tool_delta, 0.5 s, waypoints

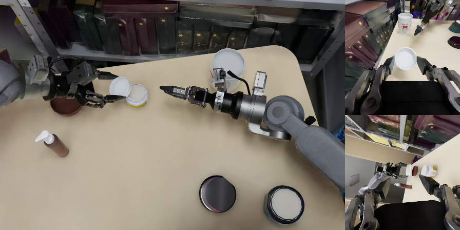R -19 794 380, -97 3 24, 11 94 34, 79. L -137 823 401, 79 56 25, 29 2 -96, 57. Camera 928, 0 93 37, 100 0 0

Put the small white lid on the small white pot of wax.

R518503479498505515499 L543514528505515496488
